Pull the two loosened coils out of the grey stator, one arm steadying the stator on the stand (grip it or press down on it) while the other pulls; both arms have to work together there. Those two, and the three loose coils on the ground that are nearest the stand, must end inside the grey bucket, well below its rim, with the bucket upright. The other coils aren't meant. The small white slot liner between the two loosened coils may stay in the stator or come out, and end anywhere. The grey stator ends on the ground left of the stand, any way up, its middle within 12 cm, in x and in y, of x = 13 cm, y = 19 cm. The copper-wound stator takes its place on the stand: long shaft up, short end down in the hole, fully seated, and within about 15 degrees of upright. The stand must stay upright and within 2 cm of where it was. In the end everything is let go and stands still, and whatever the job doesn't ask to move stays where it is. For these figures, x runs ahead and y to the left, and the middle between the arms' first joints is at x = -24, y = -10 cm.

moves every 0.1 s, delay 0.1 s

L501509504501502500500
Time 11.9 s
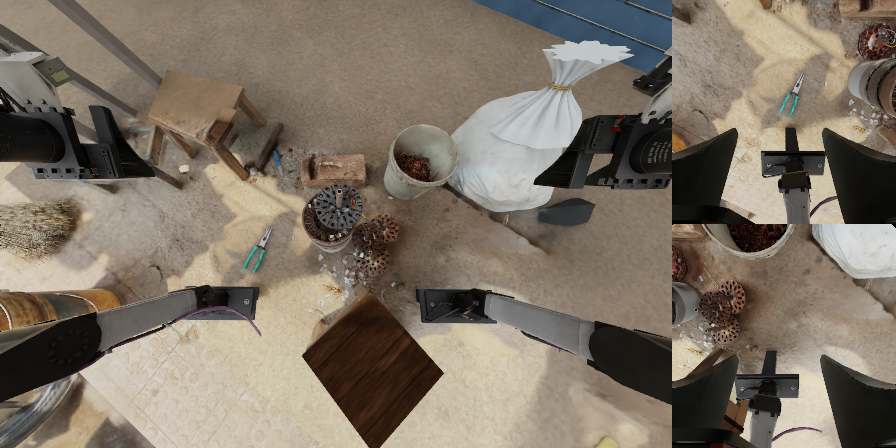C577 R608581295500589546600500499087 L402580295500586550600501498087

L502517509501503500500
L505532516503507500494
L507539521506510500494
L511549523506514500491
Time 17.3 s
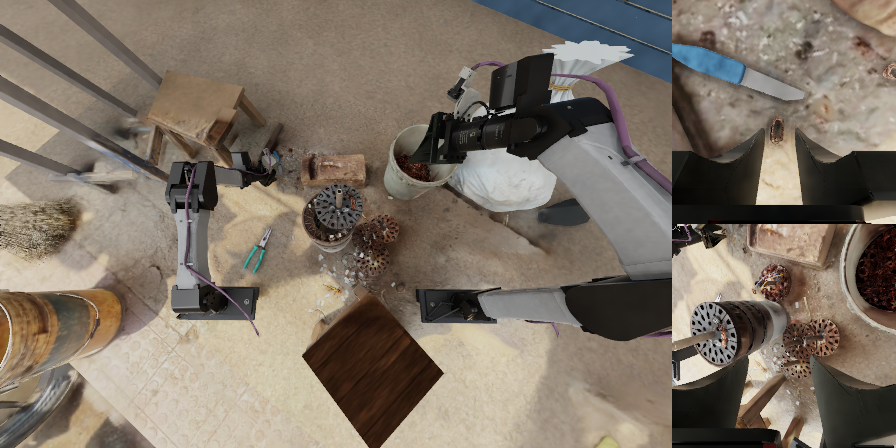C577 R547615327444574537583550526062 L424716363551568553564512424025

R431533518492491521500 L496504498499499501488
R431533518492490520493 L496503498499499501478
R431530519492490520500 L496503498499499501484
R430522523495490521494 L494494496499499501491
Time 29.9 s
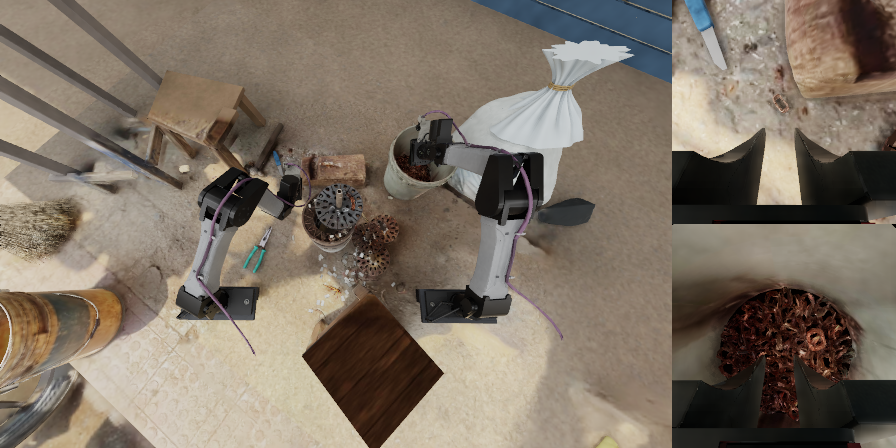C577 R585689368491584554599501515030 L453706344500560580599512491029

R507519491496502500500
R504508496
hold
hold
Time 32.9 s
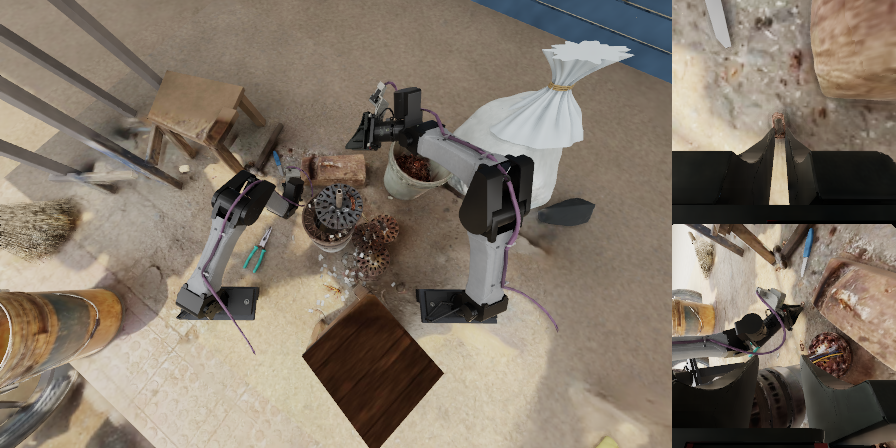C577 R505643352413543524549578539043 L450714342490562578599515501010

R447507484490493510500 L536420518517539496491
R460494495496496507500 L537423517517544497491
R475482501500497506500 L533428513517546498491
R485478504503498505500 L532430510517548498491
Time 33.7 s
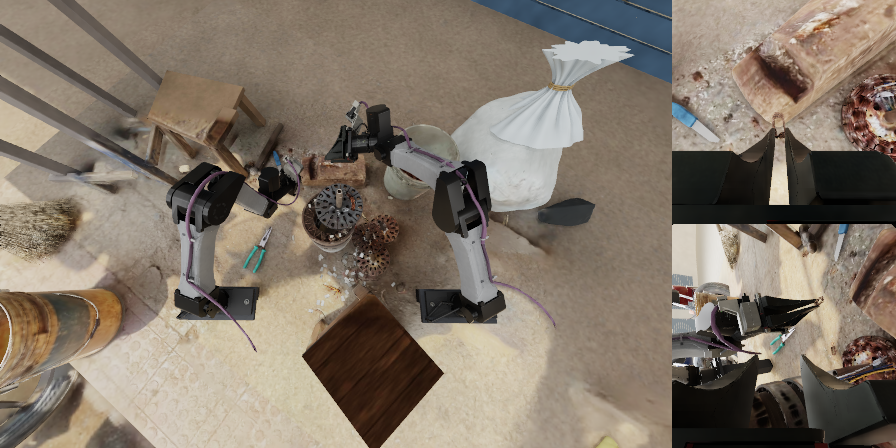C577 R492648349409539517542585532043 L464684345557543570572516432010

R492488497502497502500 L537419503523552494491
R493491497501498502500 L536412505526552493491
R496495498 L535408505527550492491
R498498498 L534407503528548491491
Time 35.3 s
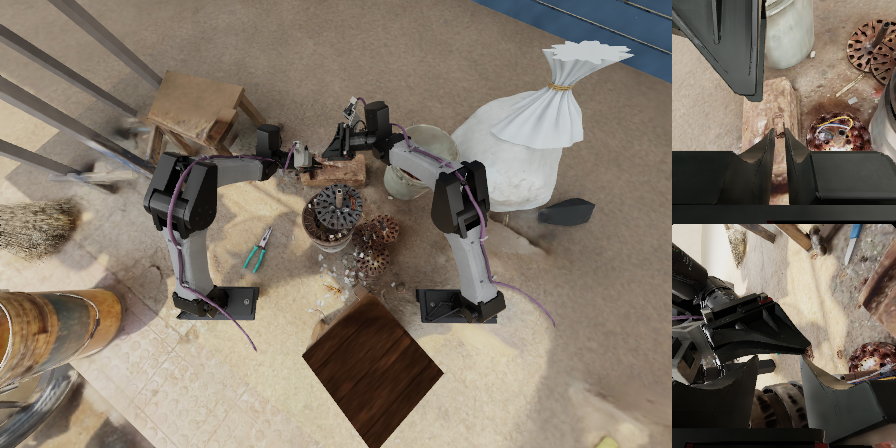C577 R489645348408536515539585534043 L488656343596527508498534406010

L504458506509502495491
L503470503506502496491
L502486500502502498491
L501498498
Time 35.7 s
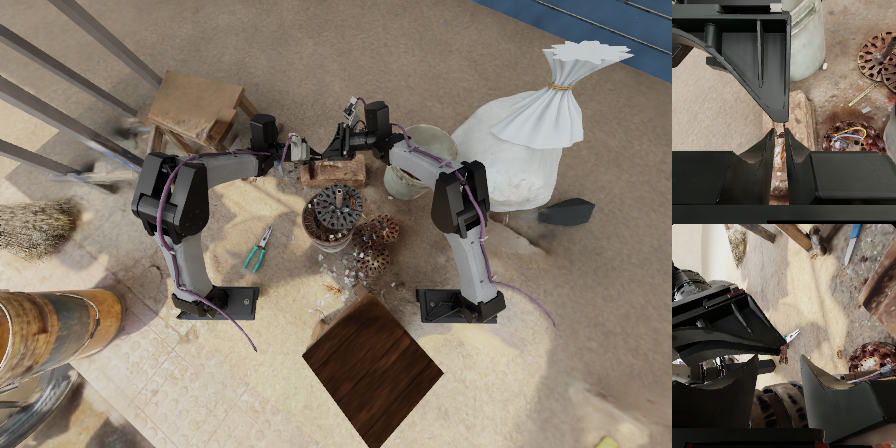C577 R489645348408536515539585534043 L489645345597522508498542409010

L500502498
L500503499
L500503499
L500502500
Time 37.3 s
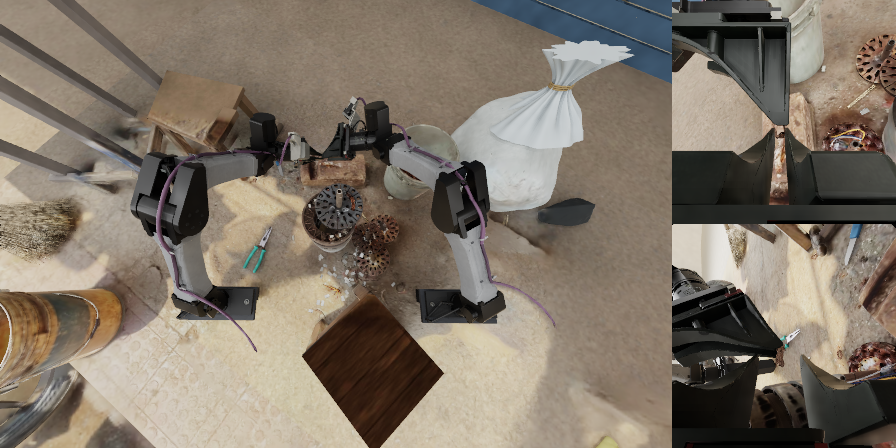C577 R489645348408536515539585534033 L489645345597522507498541409010

R501500500500500500460
R500500500500500499477
R500499500500499500493 L500502500
R500499500500499500493 L500502500
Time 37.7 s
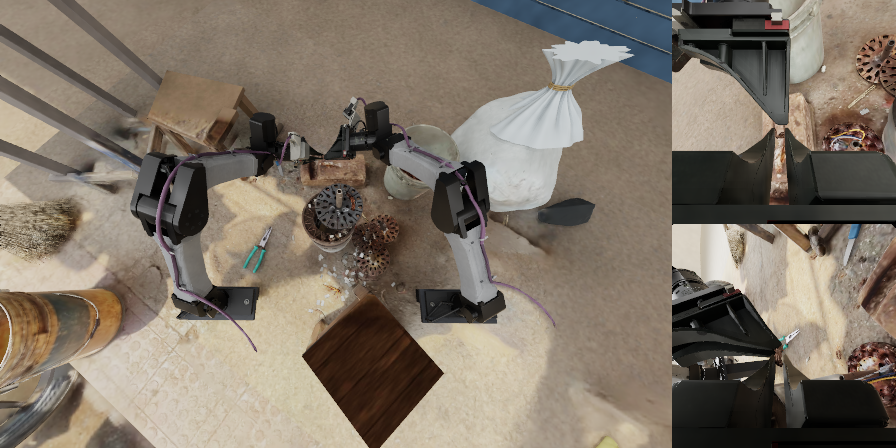C577 R490646348408537515540585534008 L489645345597522507498541409010

R500499500500499500493 L500502500
L500502500
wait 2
R499498501
R499498501
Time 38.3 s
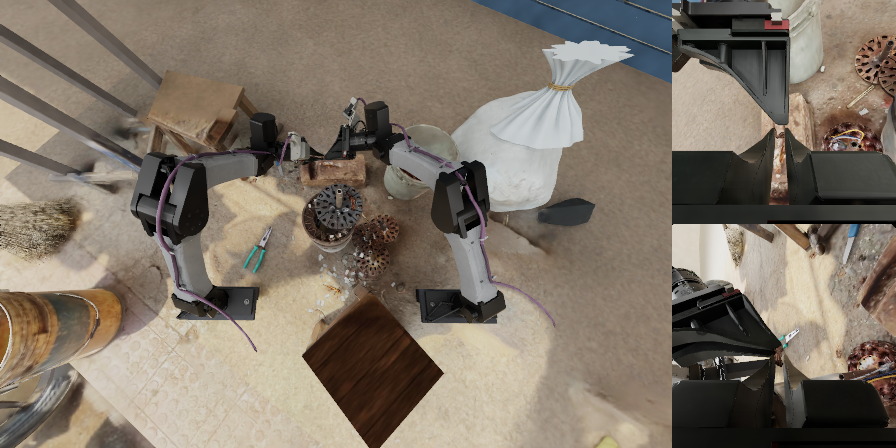C577 R490646348408537515540585534008 L489645344597522507498540409010

R499498501
R499498501
R499498501
hold
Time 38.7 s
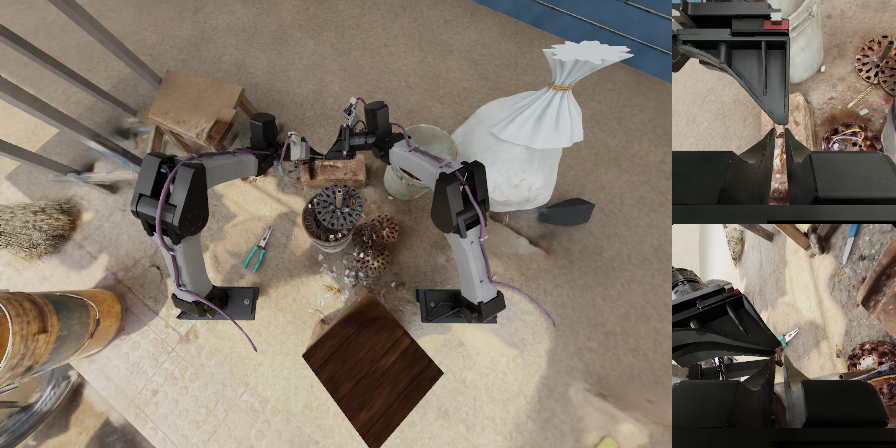C577 R490646348408537515540585534008 L489645345597522507498541409010

hold
hold
L500501500500500500514
L500501500500500500511
L500501500500500500508
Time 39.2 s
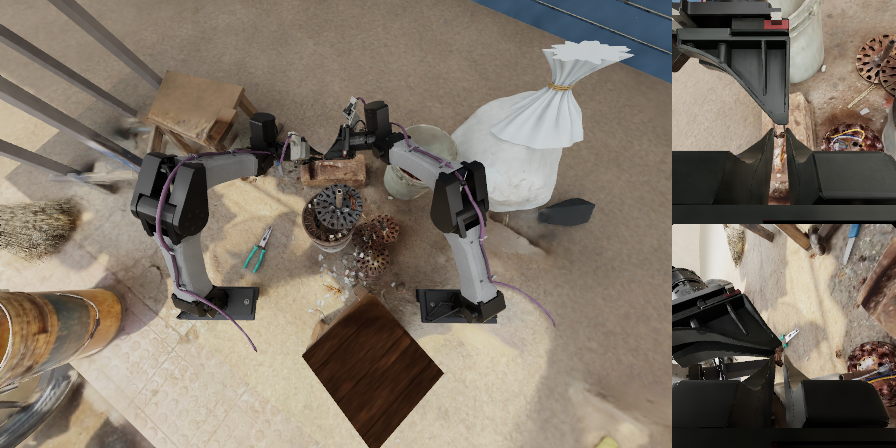C577 R489644348408536514538585535008 L489645345597522508498541409021

R501504500
R502505500
R502505500
R502505500 L500501500500500500510
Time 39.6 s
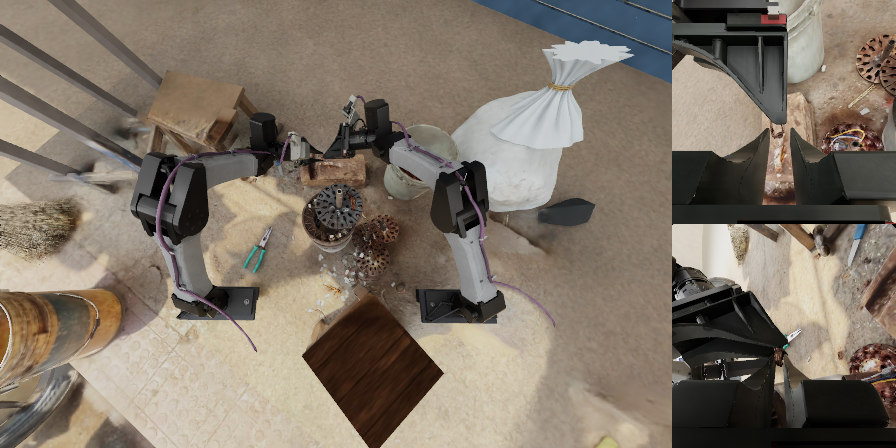C577 R489644348407535514538585536008 L489645345597522508498541409022

R502506500 L500501500500500500510
R502505500 L500501500500500500506
R502505500 L500502500
R502505499
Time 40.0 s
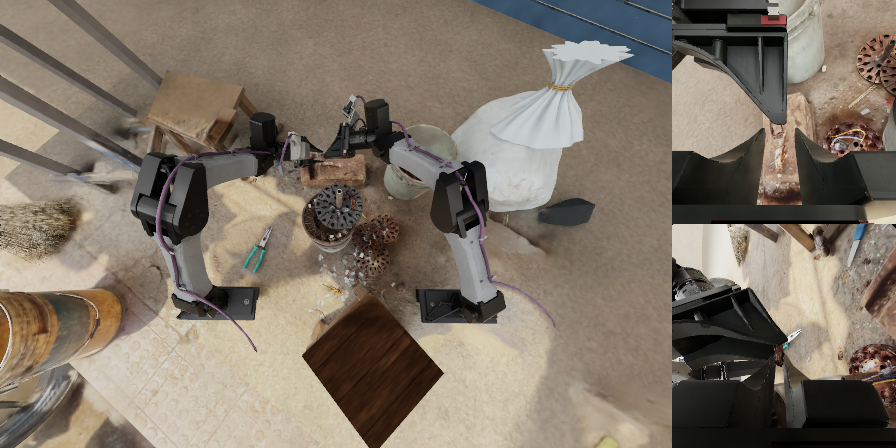C577 R489644349408536514538585535008 L489645345597522508498541409030

R501504499
R510498498 L491506501
R518492497 L482509503
R532485497502502497493 L473521497497502503500
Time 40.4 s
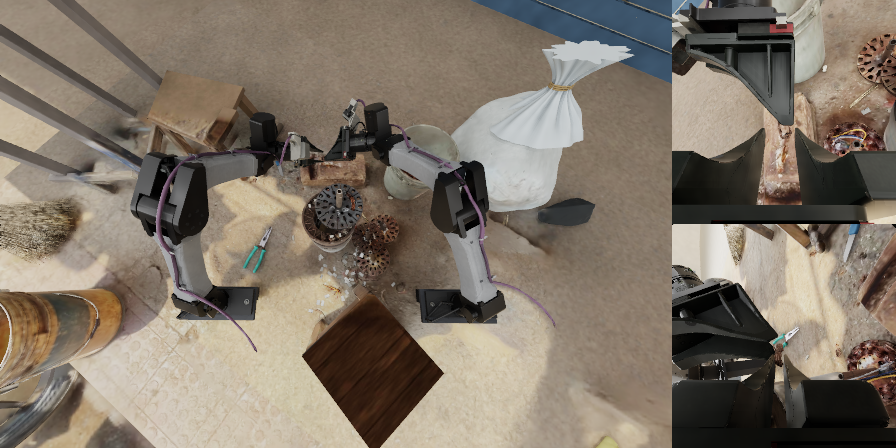C577 R492651346409540513542586530008 L488647345597523507497540408030

R544472503505503495493 L464530494496504505500
R560463512510505488493 L465543484495508509500
R570462520514507481493 L471549477497512511500
R580468524517508475493 L476550475501516512500
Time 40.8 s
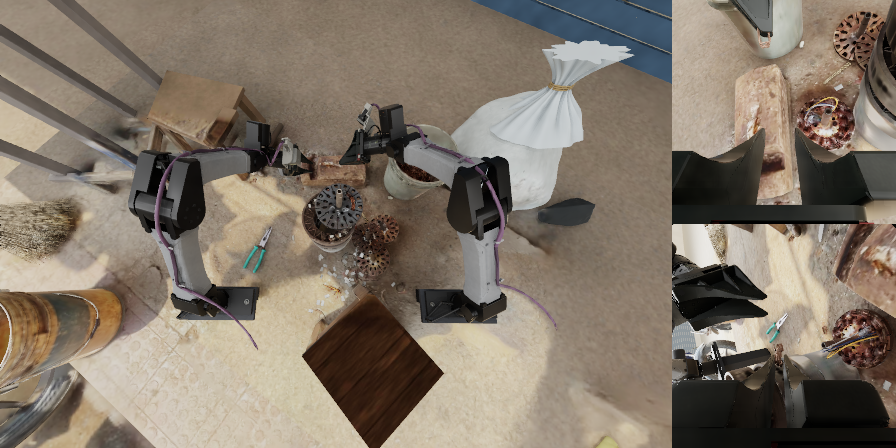C577 R509647347416551517554581524008 L476661337594535498490521403030

R586474526518509471493 L476551477504517512500
R589479527518509468493 L474554480505517513500
R591479529518509467493 L471558479503517514500
R592476531519509466493 L472560478502516515500
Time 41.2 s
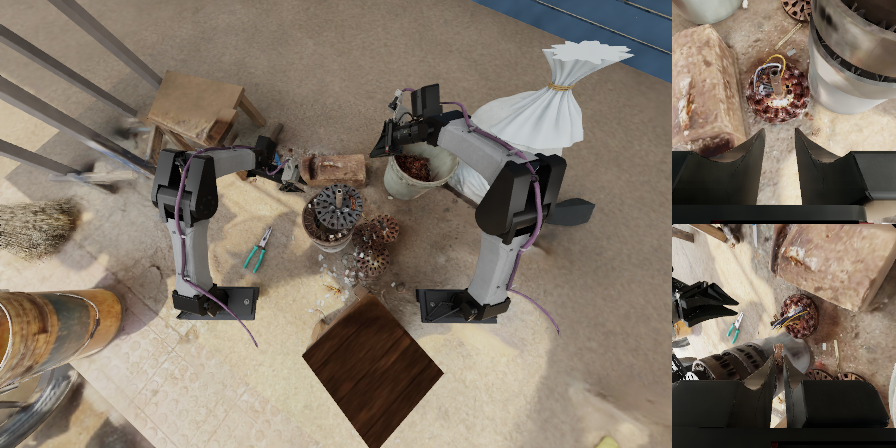C577 R538647351438573528579558521008 L468679325585548478471508405030

R593471533519509465493 L473560478501515515500
R594472533518510465493 L483555481500512512505
R594475532517510464493 L493550485500508509505
R581502527514508469493 L502537489500505505500
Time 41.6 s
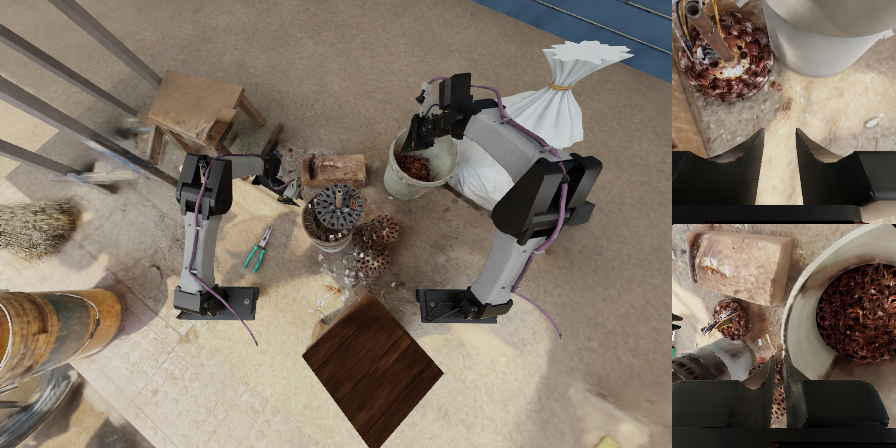C577 R567647359470586542595526516008 L461698318574558467458501409034

R567526522512507474493 L508527492500503502500
R542554512507504482493 L509513496
R524577500499502489493 L506504499
R511587497496500493493 L503500500
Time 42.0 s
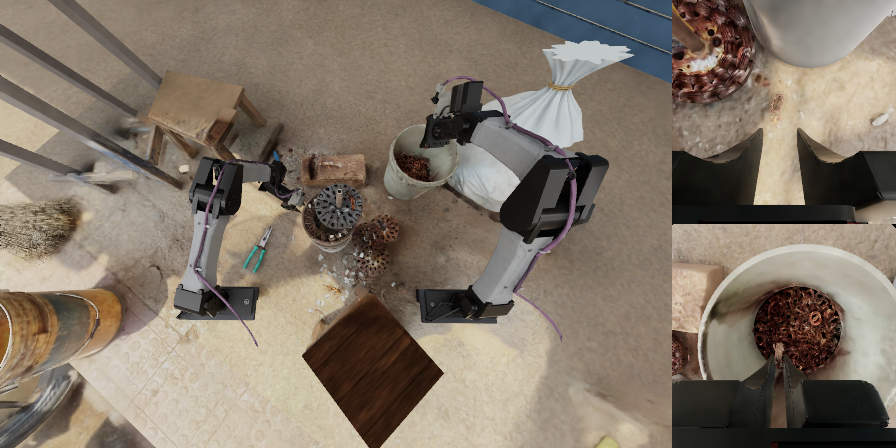C577 R582658367489582556599505512008 L463705316571560465455501411034

R507593493494499496493 L502499501
R505578492495499497493
R504560494496499498493
R504541497
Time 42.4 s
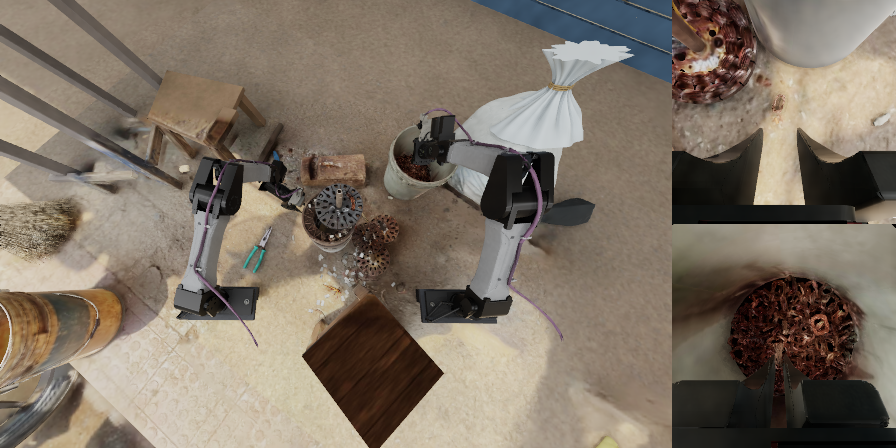C577 R583685365491585553599503512008 L463705317571561465455502411034

R503531499
R503519500
R503511501
R503505502501499499523
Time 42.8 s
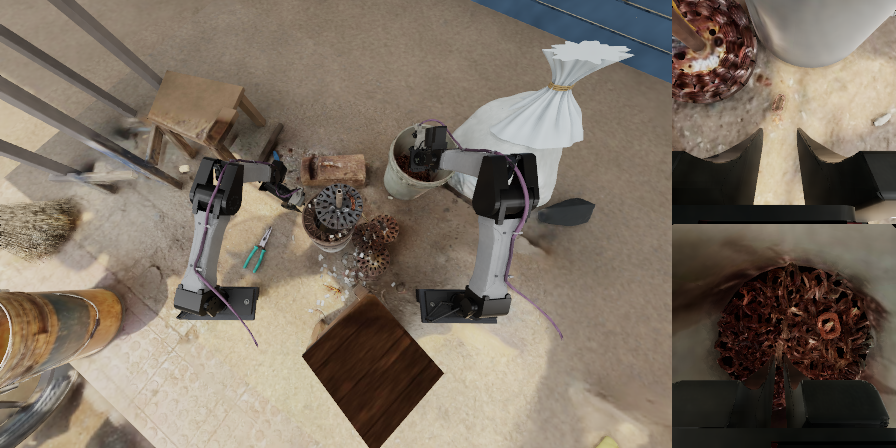C577 R583692364491585551599503512008 L463705316571561465455501411034

R503504503501499499523
R503505500500499499517
R503505499
R503505499
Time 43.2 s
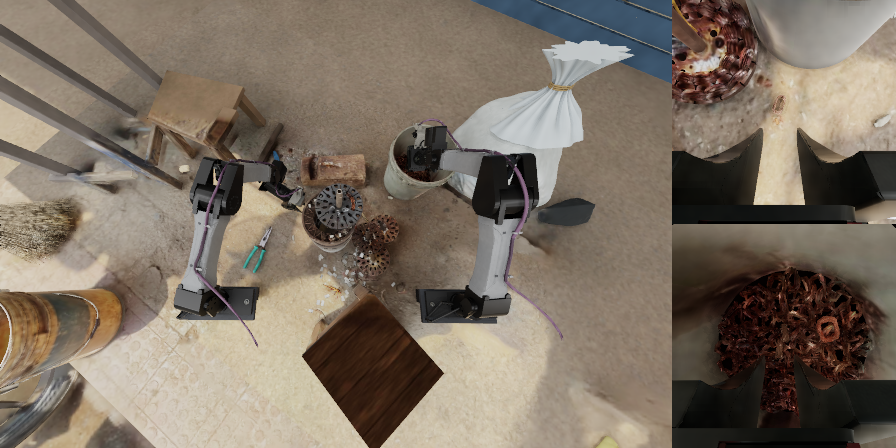C577 R583692365491585552599502513030 L463705316572560465456501410034

R503505499
R502502500
hold
R500498502
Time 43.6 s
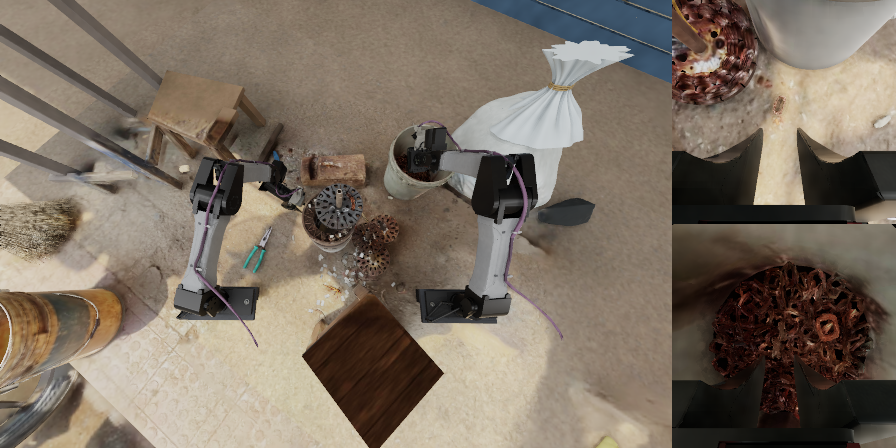C577 R584693365491585552599502513030 L463705316572560465456501410034

R499498502
R500498502
R500498502
R499498502
R499498502
R500498502
R500498502
R499498502
R499498502
R500498502
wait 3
R500490500 L504506498500502500500
R500481501 L508511497500504500500
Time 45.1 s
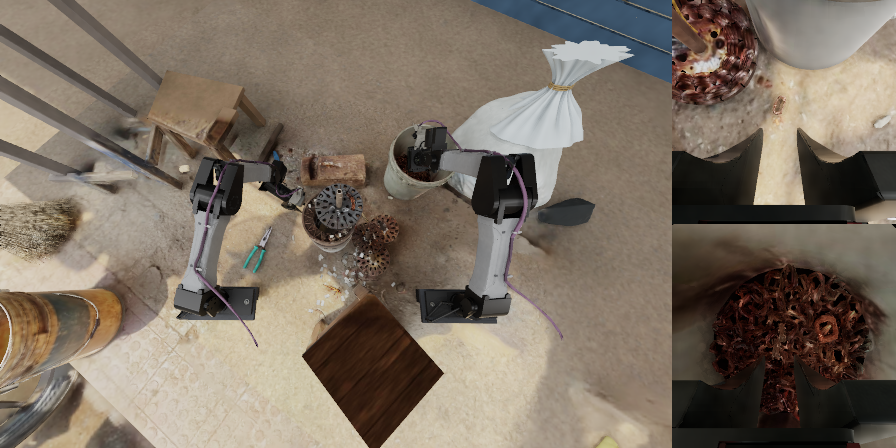C577 R584693365491585552599502513030 L464705317572560465455501410034

R500460502 L511518493500506500500
R499437508 L512521490500507500500
R499411516506500500500 L509519491500506500500
R498393523510500500500 L506516494500505500500
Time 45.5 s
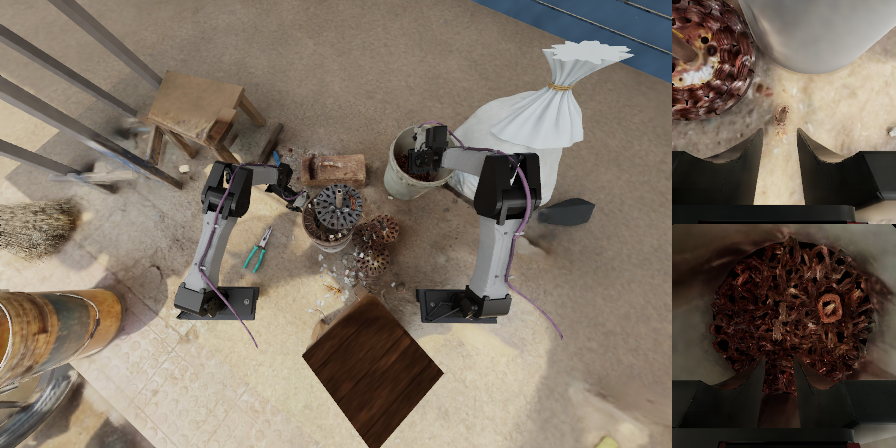C577 R584687360492590543599503513030 L468712315570560461450502413034

R498389523511500501500 L503514496
R498394518509500501500 L502513497
R487405510506499504500 L500509497
R476412505505497508500 L500504498
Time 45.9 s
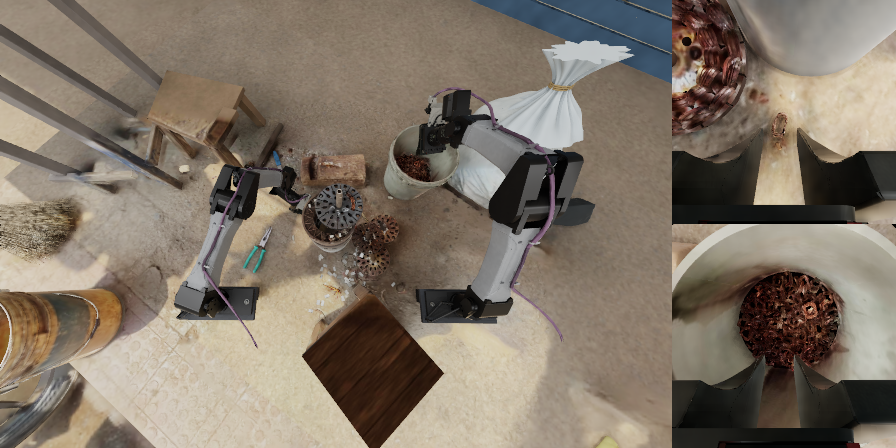C577 R584658365492588546599502513030 L469716314569559459449501414034

R454431498504494516500
R433445492503491524500
R415464484500488529506 L499501500501500500495
R407474479498487531506 L499502500501500500495
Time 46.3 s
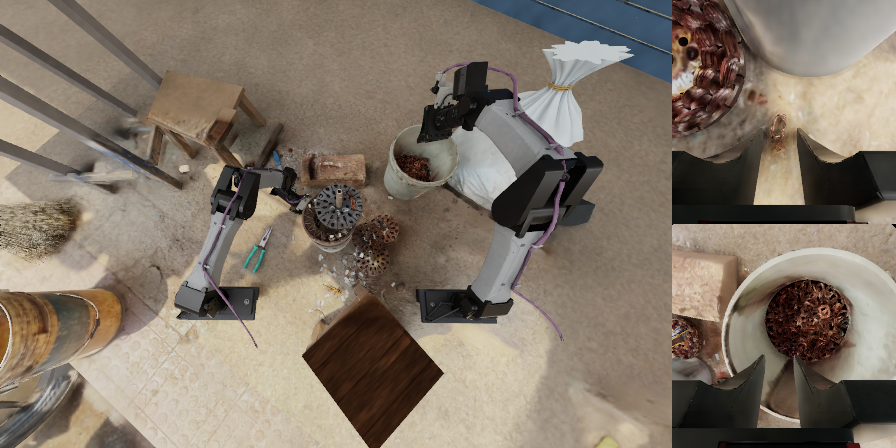C577 R571645365476586545597518518032 L469716314569559459449501414033

R406479476497487532506 L498501498500500501485
R409484472495487533500 L498501498500501501487
R411488467492486533500 L498502497500501501476
R412488466491486533500 L498501498500501501482
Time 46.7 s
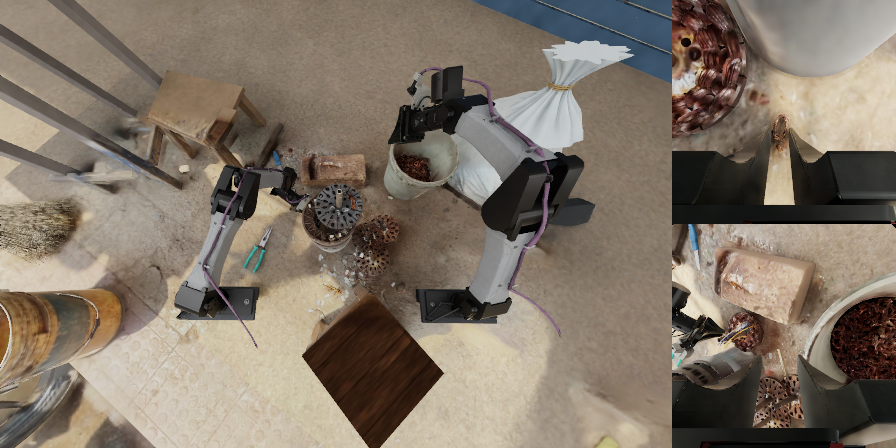C577 R544643362446574540584545529037 L469716314570559459449502414011

R412491464490486532505 L496493500500500501490
R413499461487485531505 L493485501500500501490
R415508459484484530506 L491470506501500500490
R418517457482484528500 L491455513502499499490
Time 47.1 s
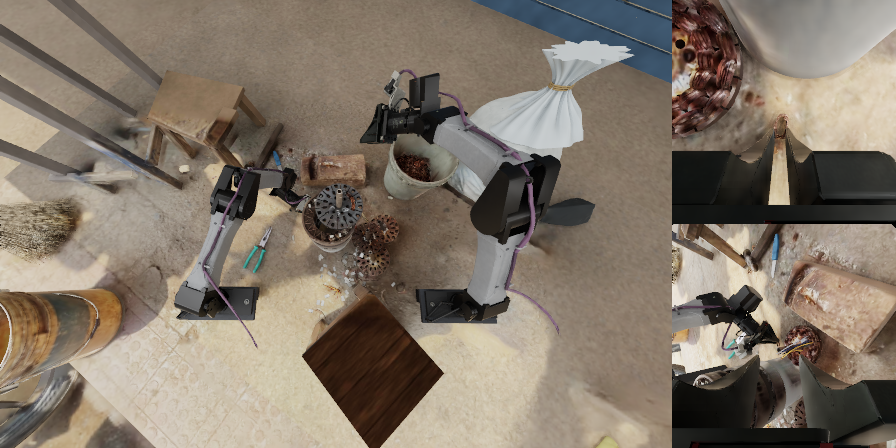C577 R516637358420551533560568541042 L468716311568559457448498415011

R427524462482487521500 L498437530507495493490
R435525467482490515500 L504424545512490488490
R451520478486493509500 L510417550513487483490
R463509489491496506500 L514415547511485481490
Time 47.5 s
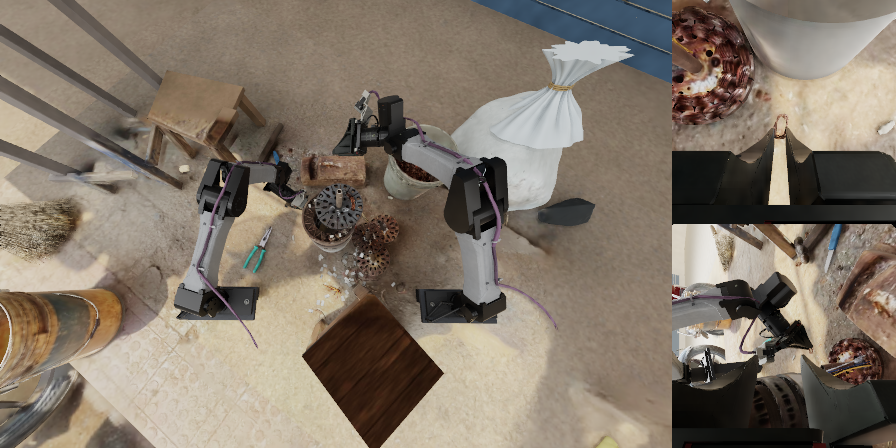C577 R494647350410539517543583536044 L468698321576557468454513412011

R478497495496498504500 L515415543508484480490
R488492496499498503500 L515414539505484479490
R492494495499498502500 L514412537504484479490
R492496494 L512411535503484479490
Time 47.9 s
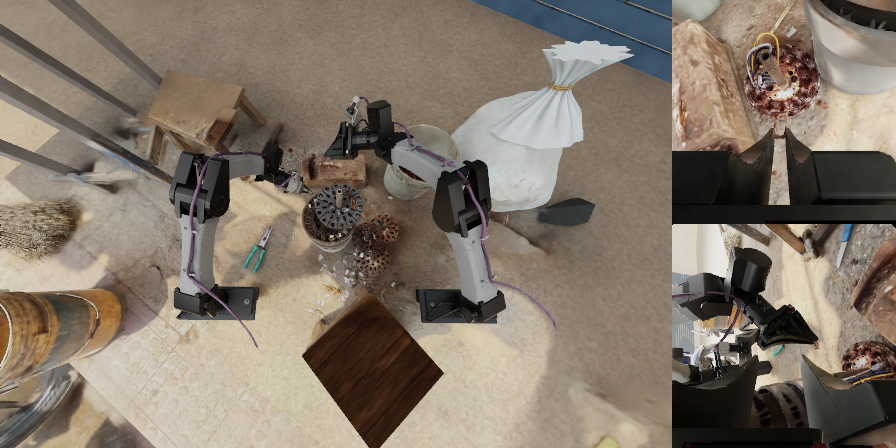C577 R492646350409538517541584534044 L474678335589544489471535411011

R492497494 L511414530500485479490
R493498493 L510418526497486480490
R493499493 L512431515493489484490
R494500494 L514443507490491488490
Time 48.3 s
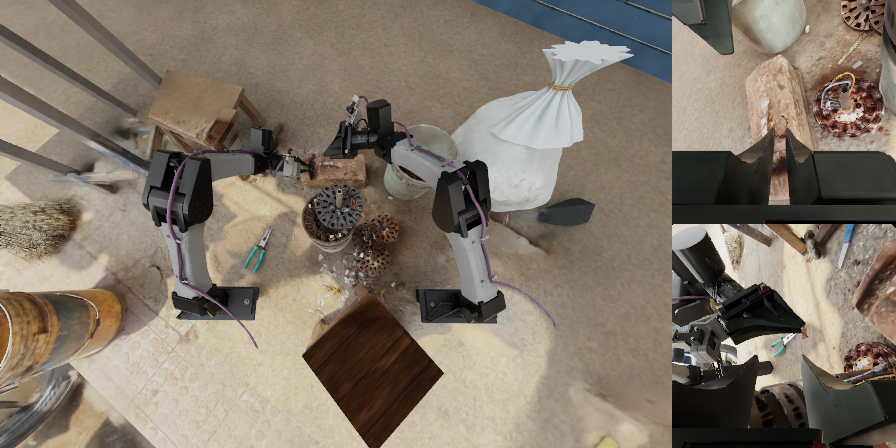C577 R491645350409537516541585534044 L478659346596528504490549413011

R497500496 L520455499489494492490
L527461494491497495490
L527466493493498497490
L523468496497498498490
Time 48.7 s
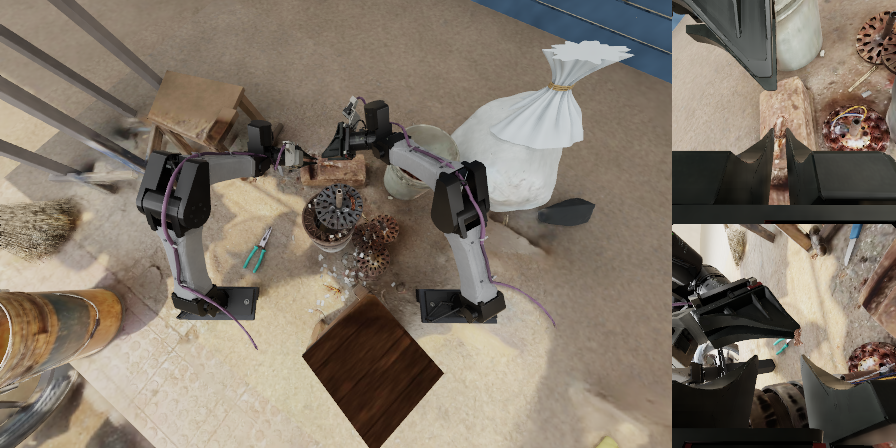C577 R489645348408537515539585534044 L486653345597523506495542409011

L512471500499498498490
R501501501 L504474503
L500475504
L500475504
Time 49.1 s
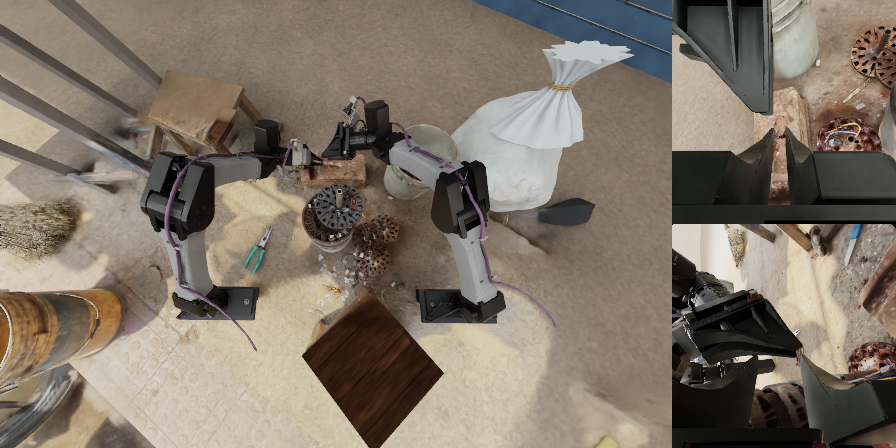C577 R489645348408537515539585535044 L489652344597523506496539408011

L500475504502498499490
L500475504502498499490
L500478503
L500484502
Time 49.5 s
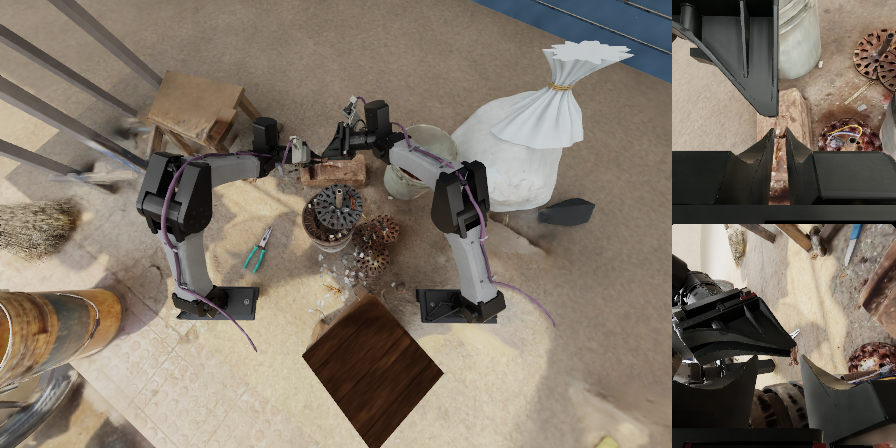C577 R489645349408536515539585534044 L489647344597522507498541409011

L500493501
hold
L500503500
L500503500
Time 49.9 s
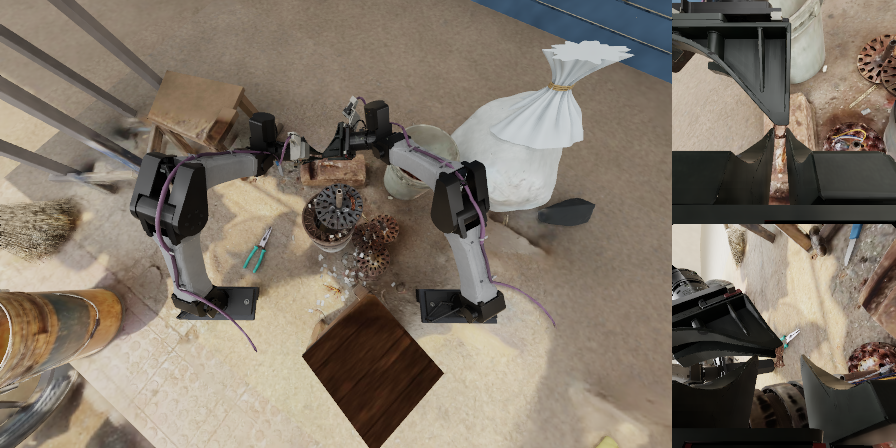C577 R489645349408537515539585534044 L489645345597522508498541409011

L500503500
L500503500
L500503501
L500502501
L500502501
L500502501
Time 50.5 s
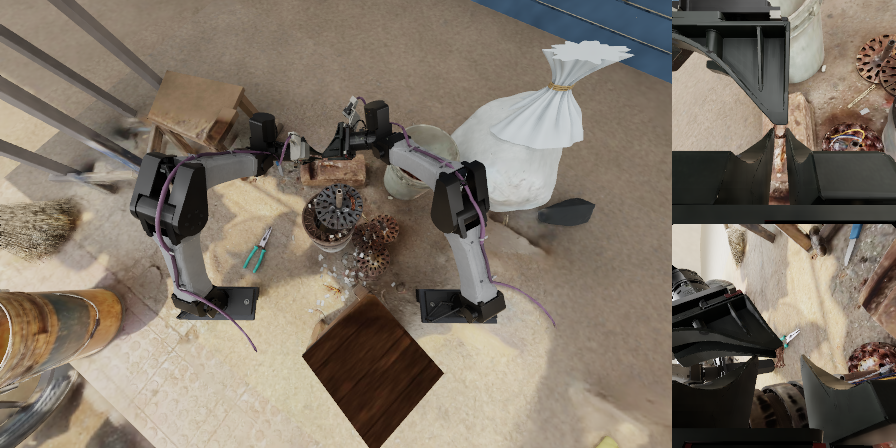C577 R489645349408537515539585534044 L489645345597522508498541409011

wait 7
L500502500
L500502500
L500502500
R500500500500500500460 L500502500
R500500500500500500460 L500502500
R500500500500500500476 L500503500
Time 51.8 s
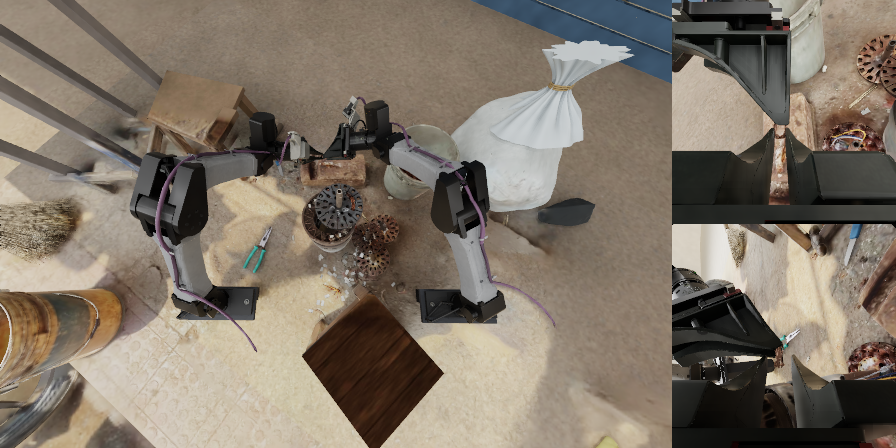C577 R489645349408537515540585534008 L489645345597522508498541409011

R500500500500500500493 L500503500
R500500500500500500493 L500503500
R500500500500500500493 L499503500
L500502500
L500502500
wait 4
L500501500500500500514
L500501500500500500511
L500501500500500500508
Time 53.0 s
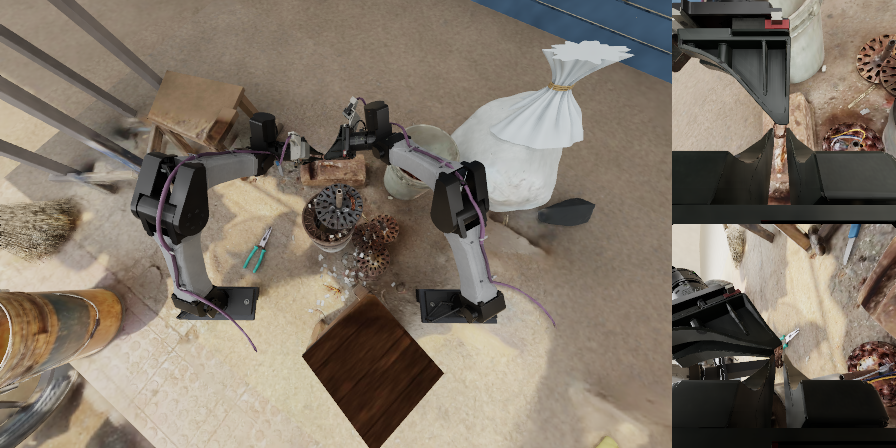C577 R490646349408537515540585534008 L489646345597522508498541409022

hold
L500497499
L500497499
L500497499501501499510
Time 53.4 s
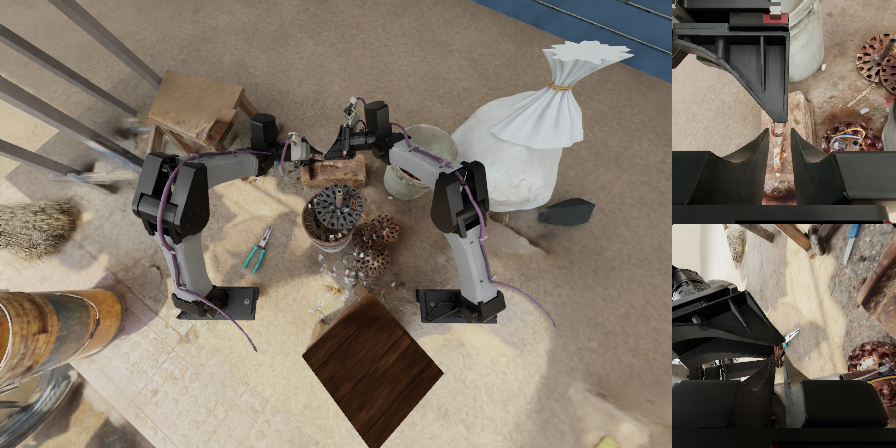C577 R490646349408537515540585534008 L489646345597522508498540409021

L500497499501501499510
L500497499501501499506
L501498498
L501498498
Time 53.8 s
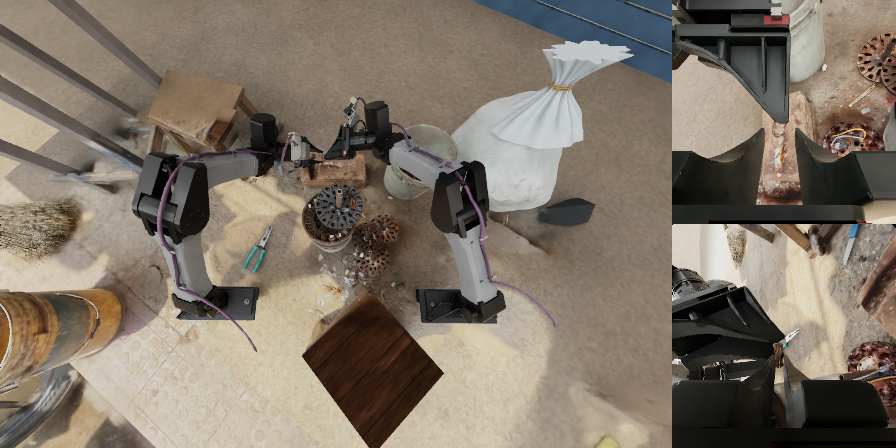C577 R490646349408537515540585534008 L489646345597522508498541409031

L500499498
R509496498 L491503500
R517493497 L483506502
R530490495501501498493 L478502490497497502500
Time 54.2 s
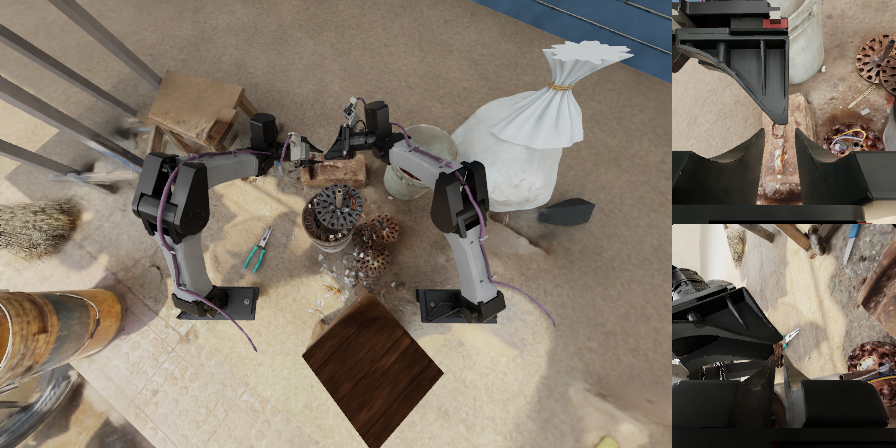C577 R491648347409539514541586532008 L488646345597521507498541409031

R543482498503502495493 L475497478493494504500
R558472506507505489493 L485480459489491506500
R568469512511506484493 L495455453491488506500
R577474517515508478493 L501444450491486507505
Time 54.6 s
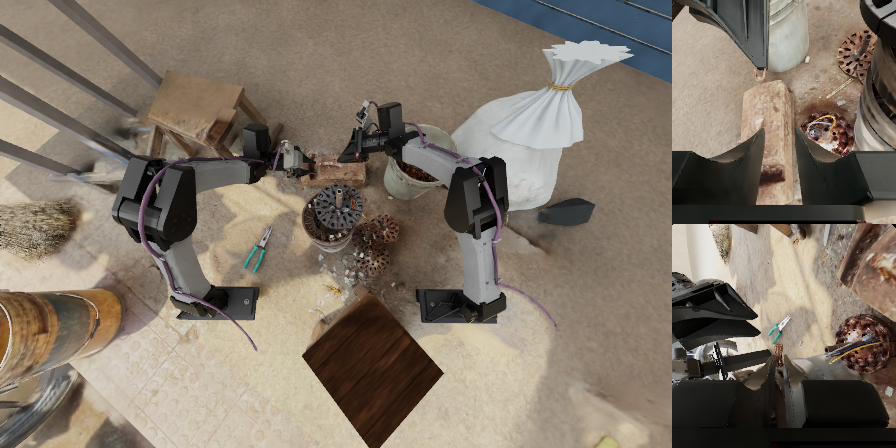C577 R507646347414548516551582526008 L482645333596527510501531405031

R583482519516509474493 L506448444488485508505
R588489520515509471493 L504458443485483509505
R590492519514510469493 L501463445484482510500
R591491521514510468493 L499463446484481510500
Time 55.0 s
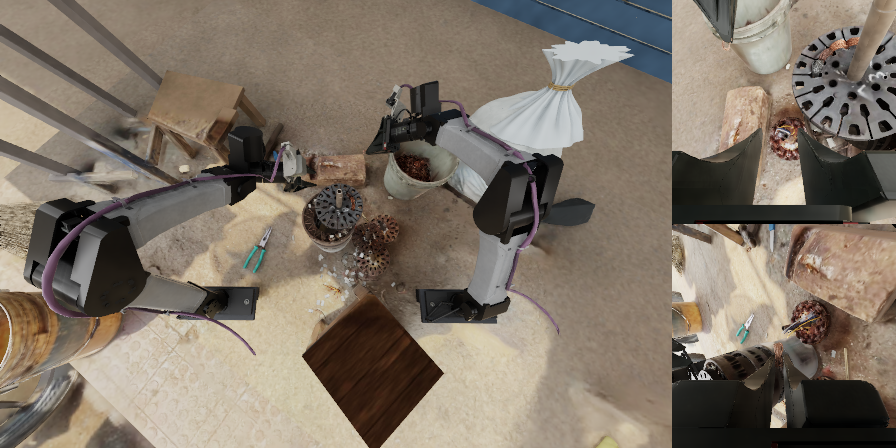C577 R534643352432568528573563525008 L486628311591538515509517402037

R591486522515510467493 L499463447485480509500
R592481523515510467493 L505470458488481508500
R593476524515510467493 L512479468489482507500
R592484524514510467493 L514494489492485505500
